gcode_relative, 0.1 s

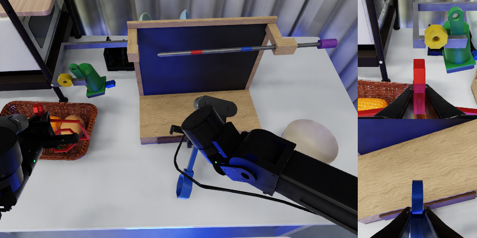R 298 -81 203, 75 9 -66, -11 -96 -26, 11. L 277 252 280, 94 6 -34, 7 -100 1, 10. Camera -4 -4 699, 55 -4 -84, -3 -100 3

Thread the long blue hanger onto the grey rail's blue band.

T1 G91 G1 X6.8 Y9.2 Z5.8 A-1.4 B-3.6 C1.3 S0.0
T2 G91 G1 X0.0 Y0.0 Z0.0 A0.0 B0.0 C0.0 S0.0
